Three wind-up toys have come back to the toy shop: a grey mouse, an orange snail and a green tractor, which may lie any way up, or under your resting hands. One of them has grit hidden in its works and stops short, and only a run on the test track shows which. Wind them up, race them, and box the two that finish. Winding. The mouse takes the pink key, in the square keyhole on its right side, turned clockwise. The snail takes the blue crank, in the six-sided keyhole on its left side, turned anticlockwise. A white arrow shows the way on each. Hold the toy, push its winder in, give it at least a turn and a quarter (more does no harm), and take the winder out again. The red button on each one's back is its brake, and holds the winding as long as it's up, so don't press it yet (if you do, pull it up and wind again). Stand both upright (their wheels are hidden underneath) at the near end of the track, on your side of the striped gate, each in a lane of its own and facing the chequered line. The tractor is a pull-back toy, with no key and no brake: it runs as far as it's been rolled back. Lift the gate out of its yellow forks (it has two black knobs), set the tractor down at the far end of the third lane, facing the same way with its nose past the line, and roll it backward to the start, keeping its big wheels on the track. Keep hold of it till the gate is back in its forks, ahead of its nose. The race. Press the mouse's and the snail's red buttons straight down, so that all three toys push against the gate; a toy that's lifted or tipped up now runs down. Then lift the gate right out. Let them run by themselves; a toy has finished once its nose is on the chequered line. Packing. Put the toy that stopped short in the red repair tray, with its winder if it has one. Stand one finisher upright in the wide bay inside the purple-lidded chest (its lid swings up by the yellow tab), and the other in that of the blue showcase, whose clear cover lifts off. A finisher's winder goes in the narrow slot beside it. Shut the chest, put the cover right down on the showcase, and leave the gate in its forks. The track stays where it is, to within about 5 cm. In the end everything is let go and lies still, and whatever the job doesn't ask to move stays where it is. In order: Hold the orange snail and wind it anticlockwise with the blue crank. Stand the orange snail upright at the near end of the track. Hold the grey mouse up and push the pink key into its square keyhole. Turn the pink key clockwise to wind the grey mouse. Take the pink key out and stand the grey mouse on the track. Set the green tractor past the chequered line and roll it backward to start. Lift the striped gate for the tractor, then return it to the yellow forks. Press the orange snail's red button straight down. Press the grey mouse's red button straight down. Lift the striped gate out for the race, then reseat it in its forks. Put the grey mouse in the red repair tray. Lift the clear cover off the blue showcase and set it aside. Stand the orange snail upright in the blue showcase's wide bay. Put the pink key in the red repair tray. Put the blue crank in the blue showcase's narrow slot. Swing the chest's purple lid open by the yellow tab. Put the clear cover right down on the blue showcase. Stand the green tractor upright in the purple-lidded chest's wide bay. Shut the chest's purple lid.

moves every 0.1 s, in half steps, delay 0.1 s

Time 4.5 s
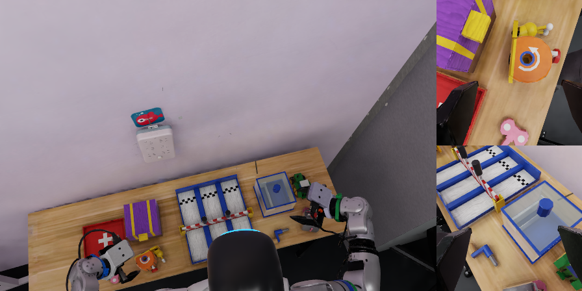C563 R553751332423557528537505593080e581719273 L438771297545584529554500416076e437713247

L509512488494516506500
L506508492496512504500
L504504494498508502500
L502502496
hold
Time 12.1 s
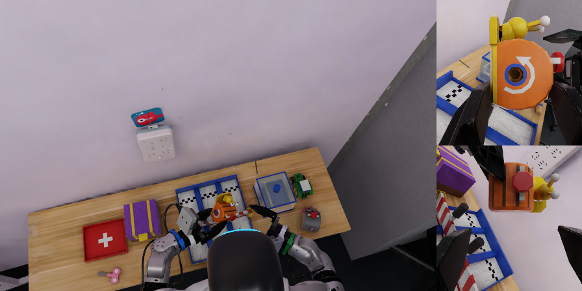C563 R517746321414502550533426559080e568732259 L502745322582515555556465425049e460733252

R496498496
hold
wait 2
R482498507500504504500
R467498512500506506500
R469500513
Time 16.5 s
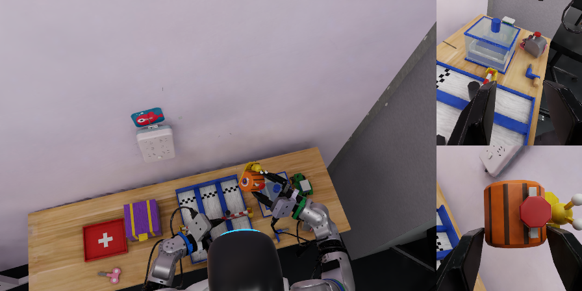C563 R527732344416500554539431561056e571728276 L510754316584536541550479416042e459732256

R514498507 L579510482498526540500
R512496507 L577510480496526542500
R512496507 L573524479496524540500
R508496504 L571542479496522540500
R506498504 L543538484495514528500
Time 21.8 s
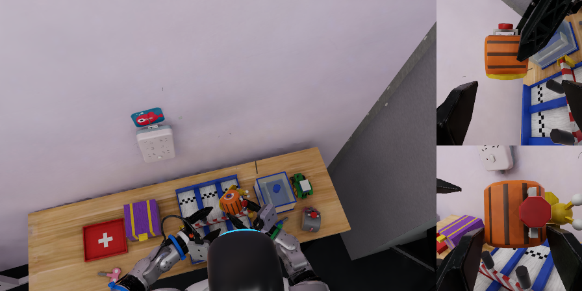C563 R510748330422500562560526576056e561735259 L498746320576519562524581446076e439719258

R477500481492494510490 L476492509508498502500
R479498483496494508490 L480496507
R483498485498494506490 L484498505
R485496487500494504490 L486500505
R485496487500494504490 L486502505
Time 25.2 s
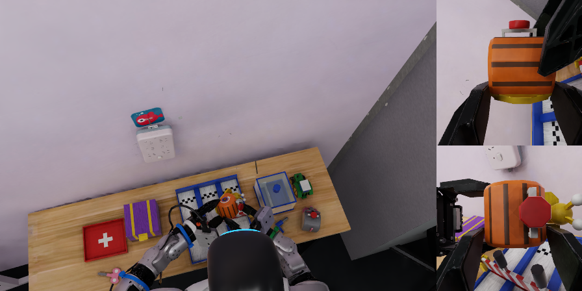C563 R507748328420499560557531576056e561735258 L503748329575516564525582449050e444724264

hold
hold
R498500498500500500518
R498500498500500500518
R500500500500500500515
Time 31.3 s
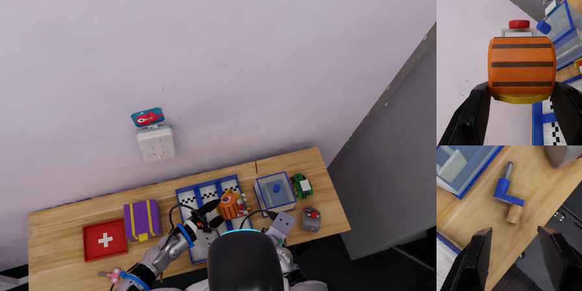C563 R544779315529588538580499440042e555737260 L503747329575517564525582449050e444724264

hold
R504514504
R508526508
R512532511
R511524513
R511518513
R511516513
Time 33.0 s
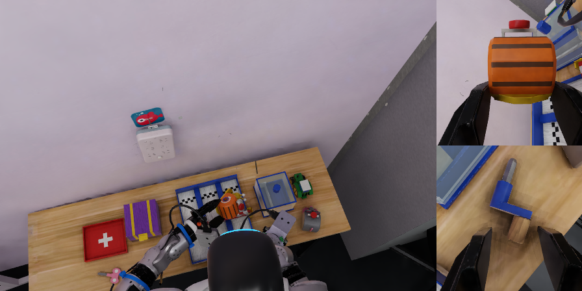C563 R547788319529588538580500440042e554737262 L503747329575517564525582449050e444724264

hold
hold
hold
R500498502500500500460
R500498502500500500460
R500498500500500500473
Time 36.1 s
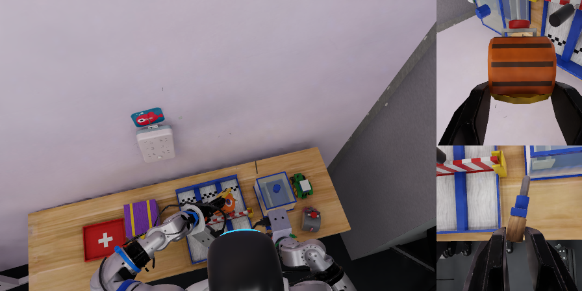C563 R536764314478587545596513523016e575727264 L500746331558561554430571494050e439713277

R484476507502456508490 L485498511520512543490
R486476509502458506490 L485498513520512543490
R489478514502458504490 L485498513520512543490
R491478516502458504490 L485498513520510543490
R491478520502458504490e522456541 L487496513520510543490
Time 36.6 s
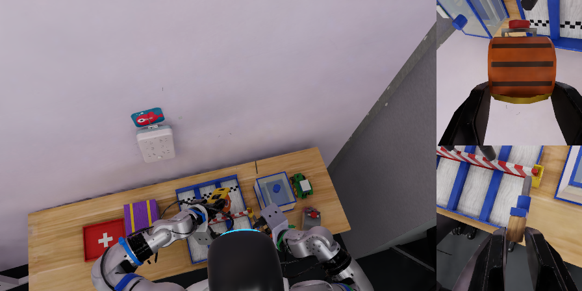C563 R530759314457584534581519556016e579722272 L498746333544570557412546512050e440711282

R491480520502460506490e522452541 L485494515522510543490
R489478524504460508490 L485494515522512543490
R487478525504460508490 L485494515522512541490
R489476532504458506490 L487494515520512541490
R488476533504458506490 L485494517522510543490
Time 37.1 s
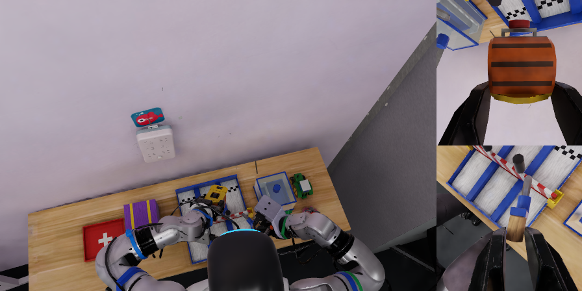C563 R526754317444581517555522580016e582713281 L497745334529573562405515527050e442709288

R490478536504460506490 L485492517522510543490
R490478536504460506490 L483492517522510543490
R492476538506460504490 L485492515517504529490
R492476542506460504490 L489494514511500515490
R495482532506476504490 L491494512508496504490
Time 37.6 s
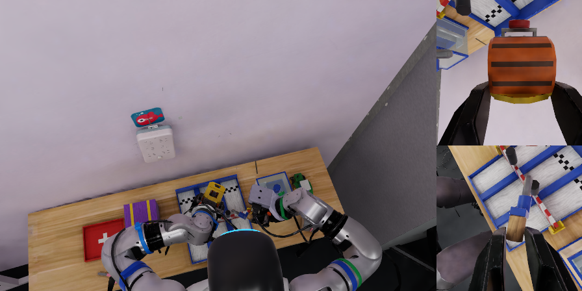C563 R521749322437577494520524595016e579706291 L495745335517572568408486537050e445708292

R491486528504488502490 L493492514506496502490
R487486525504496502490 L495492514506496500490
R483482531506498502490 L493494514506496500490
R489482530506500502490 L493494512506496500490
R489482528506500502490 L498494508
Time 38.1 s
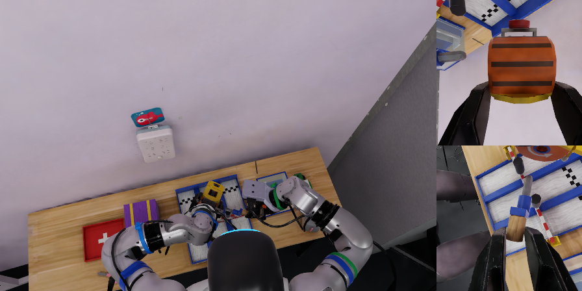C563 R517748324437577488511524596016e575706296 L495745336516570569408485536050e445708292

R489482528506500502490 L498496504
R489480528506500504490 L498498504
R489480528506500504490
R493482524506502502490
R497484522508502502490
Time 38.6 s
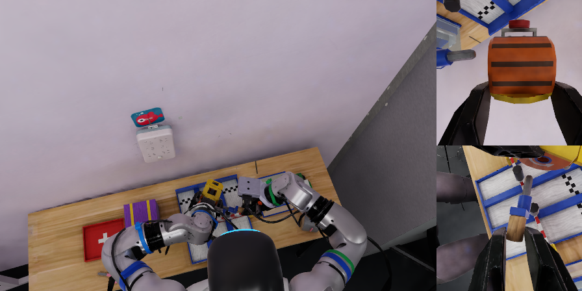C563 R515748326437576486508525597016e573706298 L494744336515570570408484535050e445708292

R499484520506504502490
R499484520506504502490
R499484520506504502490
R501484520506504502490
R501486516506504502490
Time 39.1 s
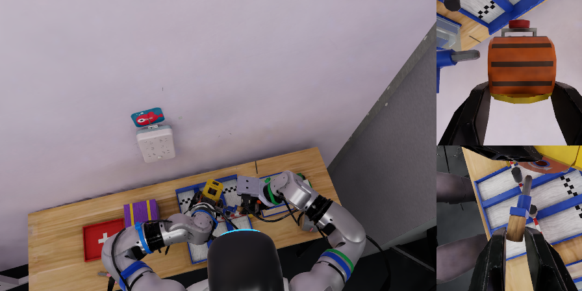C563 R515747327437577487509523597016e572706299 L494744336515570570408485535050e445708292

R500490510
R500494506
R502496504
hold
hold
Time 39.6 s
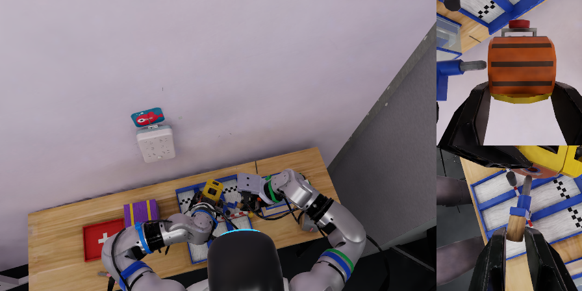C563 R515746328436576489510522597016e573705299 L494744336515570570408485535050e445708292

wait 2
R498500496502510508490
R494500494503520514490
R494500492501516514490
R492496496500508508490
R496498500
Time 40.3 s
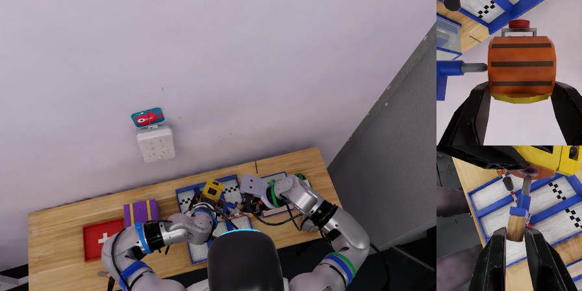C563 R514746328432573497517520596016e575707296 L494744336515570570408485535050e445708292

R498502496
R498502496
R498502496
R500502496
R500502496
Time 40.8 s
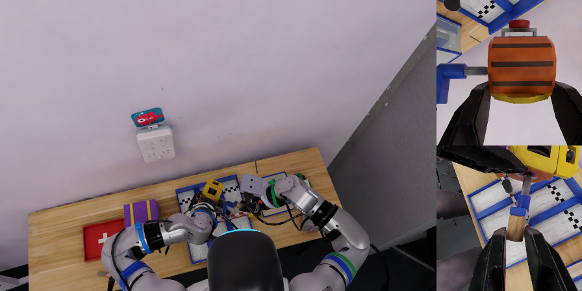C563 R514745328431572497518521596016e575708296 L494744336515570570408484535050e445708292

hold
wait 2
R494500502
R490500506
R486498507
R486498509
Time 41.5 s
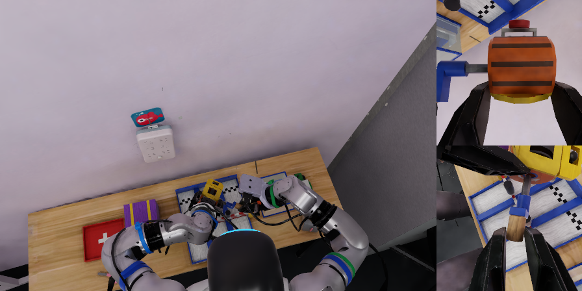C563 R513745328430572497517522596016e574708296 L494744336515570570408484535050e445708292

R486500507
R486500507
R486500509500502498490
R486498509
R492500508
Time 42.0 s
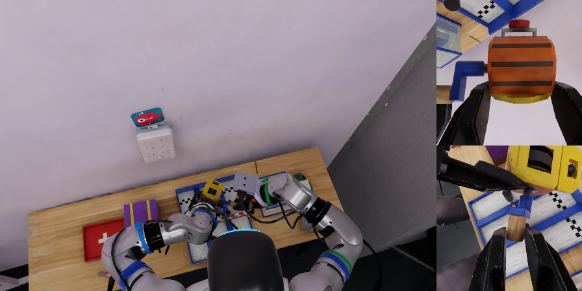C563 R509745330430572497518522596016e571708298 L494744336515570570408484535050e445708292

R496500504
hold
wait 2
R491504488
R483508473
R480522467
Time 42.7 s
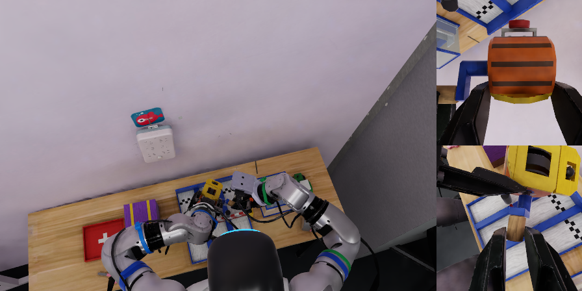C563 R508745329431572498519521596015e570709299 L494744336514570570408483535050e445708292

R481534473 L504500498
R486544489 L504500498
R492548506 L504500498
R501542522 L504500498
R506536534 L502500498
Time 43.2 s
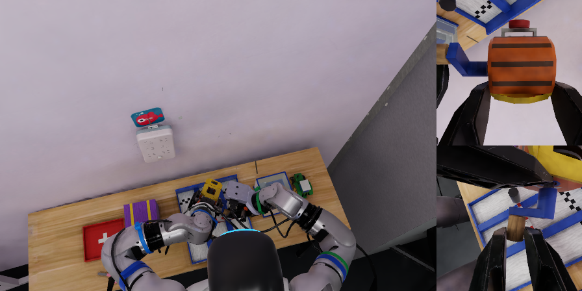C563 R505753326431572496519523596015e569713298 L494744337514569571408483534050e445708292

R514518543 L502500498
R518504549 L502500498
R520484543
R518470539 L500504498
R515456523 L498504498
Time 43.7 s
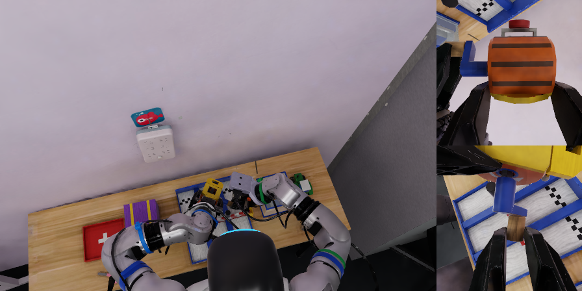C563 R508755334431573495519524595015e566712300 L494744337515569571407485535050e445708292

R509448512 L496504498
R500446492 L494506498
R491448476502496506490 L494504500
R480460459502496506490 L494504500
R474472451500496506490 L496500502
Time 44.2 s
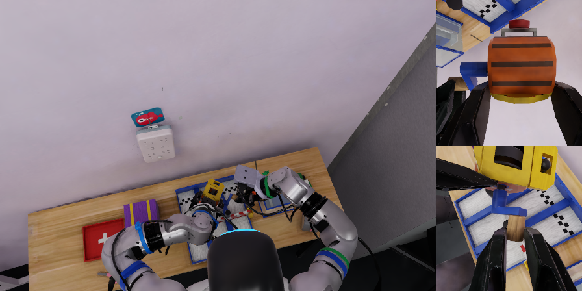C563 R511747335432574499521521595015e569708300 L495744336516570570408485536050e445708292

R472494451500496504490
R474510453 L502496504
R476528465 L504496502
R479540475 L506494502
R490546498 L506494502
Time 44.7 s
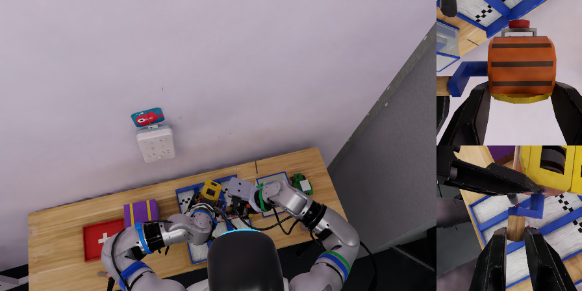C563 R506748326431572497519522596015e570711298 L493745336513570570408483535050e445708292

R497546516 L506494502
R505536532 L506496500
R512528541 L504498498
R516508545
R518494547
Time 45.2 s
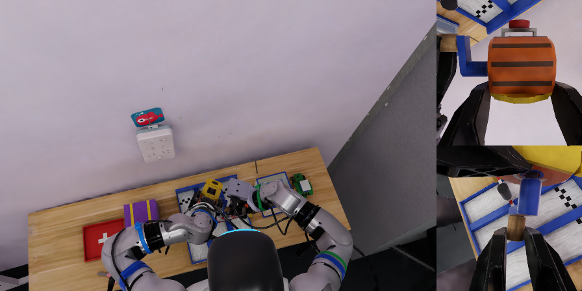C563 R506756330431572496519524595015e567713298 L494744336514569571408484535050e445708292

R518476539
R516464533 L498506498
R511452517 L498506498
R506444502 L496506498
R495446482 L494506498
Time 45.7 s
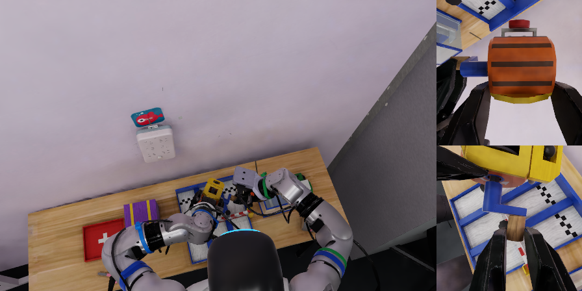C563 R511752336432574498521522595015e567710301 L495743336516569571408485536050e445708292

R484450465502496506490 L492506500
R476468459500494506490 L494502500
R476484459498494506490 L496500502
R480494465498496504490
R485498473e498516492 L502496502
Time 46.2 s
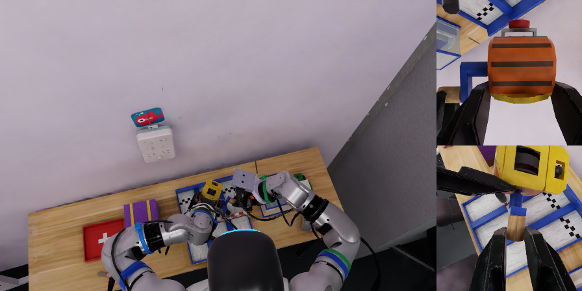C563 R509745331432573499520521596015e570708299 L494745336514570570408484535050e445708292

R495494488e498510496 L504496502
R500490502 L504496502
R504488506 L504496502
R504490510 L502496502
R505490514
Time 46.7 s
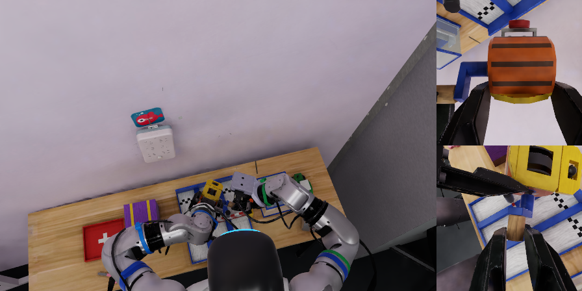C563 R509745329431573496520523595015e570709299 L494744336515570570408484535050e445708292

R507490518
R505492514
R504494510
R502494506
R502494508
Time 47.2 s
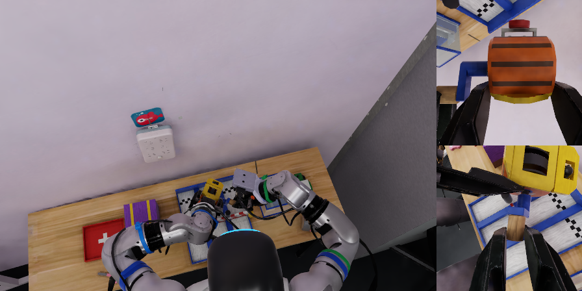C563 R509744331431572495519524595015e570709299 L494744336515569571408484535050e445708292

R502494506
R500494506
R500496504
R500496504 L498502500
R498496502 L498502498
L498504498
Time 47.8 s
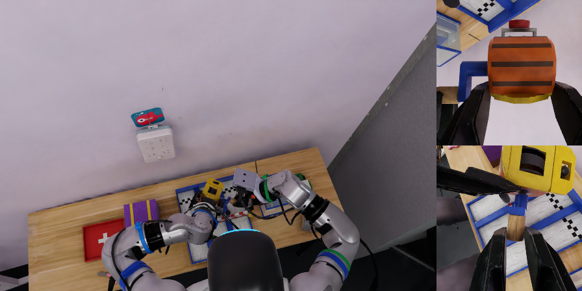C563 R510744331431572496519523595015e570708299 L495744337515569571408484535050e445708292

L498502500
hold
L498504498
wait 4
R502498504500500500507
R504496510
R510496508
R514498503
R518500495
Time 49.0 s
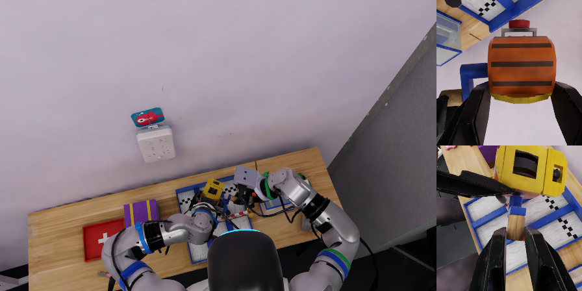C563 R511743333431572498519521596015e571708299 L495744336516569570408486536050e445708292

R524502491 L496500502
R529506487 L492500502
R529506487 L488500503500496504490
R527508487 L484500507502494506490
R529510489494502498500 L480500509502492508490
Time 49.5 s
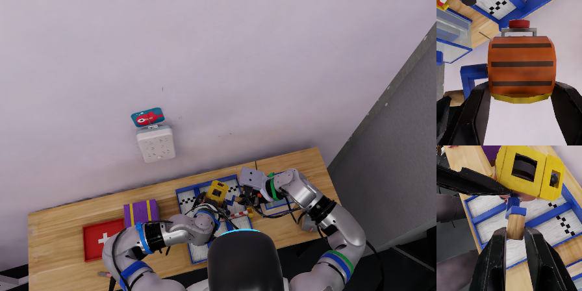C563 R514743332430571498517520597016e573707298 L498744335521570569409489539050e445708292

R529512489494504498500 L475500511502492508490
R531514489492504496500 L473502511504490510490
R533514488492504496500 L471502513504490510490
R522514491494504496500 L481496511504492504490
R511516486492502498500 L514486507504502492490
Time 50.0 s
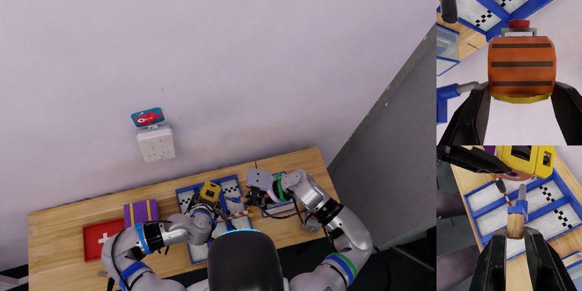C563 R518742331430571499517519597015e576706295 L493746335512572569408483535050e445708292

R506516490492502498500 L512486507504502494490
R508516490490504498500 L510488504504502496490
R508518490490504498500 L506492502
R508518490490504498500 L502496500
R506514492492502498500
